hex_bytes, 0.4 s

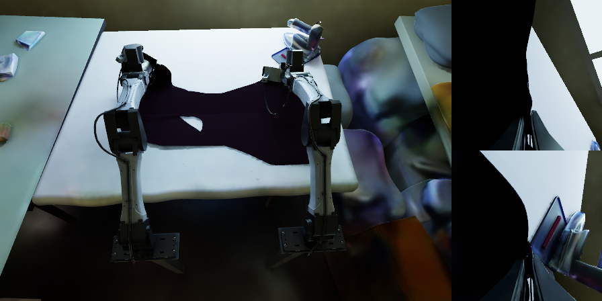R 254 840 838, -2 64 77, 6 -77 64, 8. L -307 790 857, 1 45 89, 51 -77 38, 8. Camera 908, 1 88 48, 100 -1 0

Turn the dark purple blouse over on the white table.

8059485027EE81B7F9FFF8FE9985128338817E7FFF
